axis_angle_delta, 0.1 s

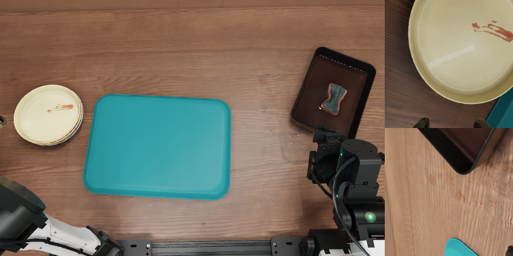R 244 -246 170, 76 2 -65, -65 -2 -76, 69. L 296 499 184, 37 -14 -92, 42 -85 30, 27. Camera 27 41 900, 33 0 -94, -2 -100 -1

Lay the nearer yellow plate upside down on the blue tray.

right position: 0.0 0.0 0.0; gripper: 7.0
left position: -0.5 3.6 -0.7; rotation: -0.67 -0.72 0.18 2.8; gripper: 2.6
